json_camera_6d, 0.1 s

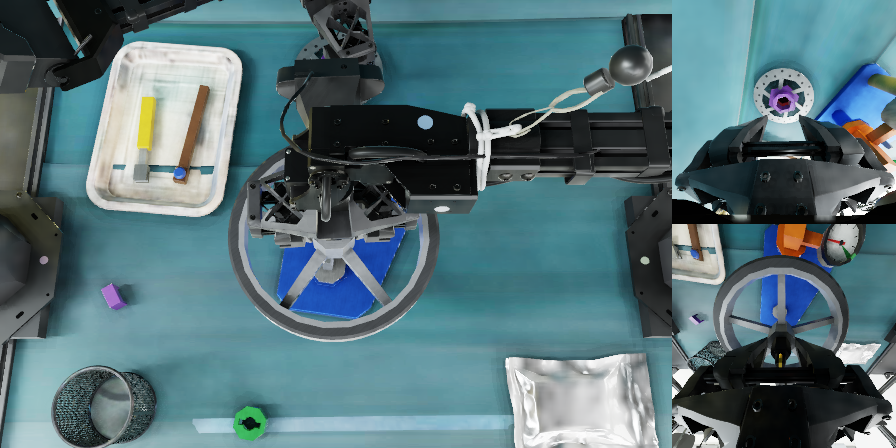R -2 7 613, 1 28 96, 100 -5 1, 44. L -1 -238 796, 1 28 96, 36 89 -27, 54. Camera 775, -1 -28 -96
{"right": {"position": [-0.002, 0.007, 0.613], "rotation": [-0.045, -0.958, 0.285, 0.999, -0.046, 0.005], "gripper": 0.044}, "left": {"position": [-0.001, -0.238, 0.796], "rotation": [0.931, -0.352, 0.094, 0.364, 0.892, -0.266], "gripper": 0.054}}

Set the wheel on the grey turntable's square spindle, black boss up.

{"right": {"position": [-0.005, 0.021, 0.660], "rotation": [0.119, -0.954, 0.276, 0.993, 0.116, -0.027], "gripper": 0.000}, "left": {"position": [-0.001, -0.238, 0.796], "rotation": [0.931, -0.352, 0.094, 0.364, 0.893, -0.266], "gripper": 0.055}}
